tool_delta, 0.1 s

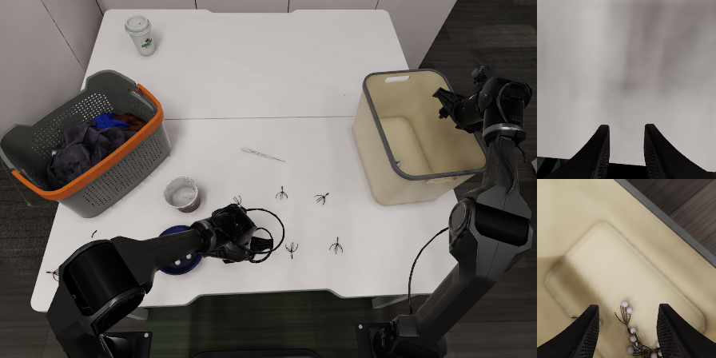R 482 611 512, 16 87 46, 77 18 -61, 39. L -48 804 213, -2 100 -1, 99 2 14, 24. Camera 866, 3 88 48, 100 -3 0

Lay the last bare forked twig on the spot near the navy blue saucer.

R500500500500500500501 L510418495498501487501
